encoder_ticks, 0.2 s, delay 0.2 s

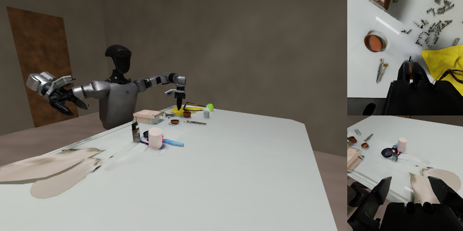R joints 37 -68 -80 -4 37 51 85, 170 -345 152, 71 39 -59, 47 -88 -2, 81. L joints -104 82 -94 13 -21 -40 -87, 264 207 59, -3 -9 -100, -60 80 -5, 5. Camera 817 -668 317, -54 80 -28, 83 56 0
2464,1273,1136,2003,2467,2624,3013,81,866,2984,979,2191,1811,1597,1059,5

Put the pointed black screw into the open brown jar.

2464,1273,1136,2003,2467,2624,3013,81,820,2950,916,2350,1824,1471,1105,0
